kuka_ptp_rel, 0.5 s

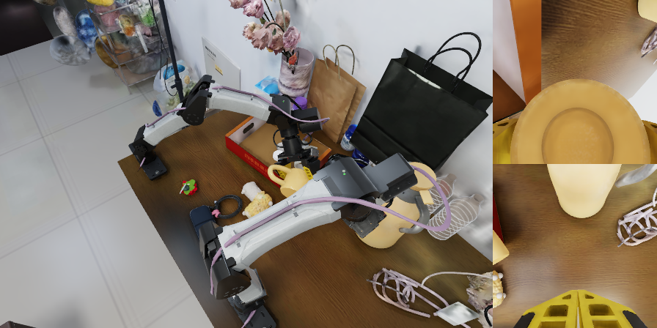R joints -14 78 97 -83 -7 -10, 275 -359 308, 45 1 -89, -3 -100 -3, 0. L joints -41 140 128 -55 40 -64, 346 -135 116, -20 -68 -71, 32 -73 61, 82. Camera -99 -452 909, 35 47 -81, 80 -59 0

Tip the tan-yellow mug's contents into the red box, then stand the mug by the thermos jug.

R: GRIP(0.6)
L: PTP_REL {A1 -4.12, A2 0.84, A3 2.13, A4 3.54, A5 -10.58, A6 11.46}
L: GRIP(67.7)
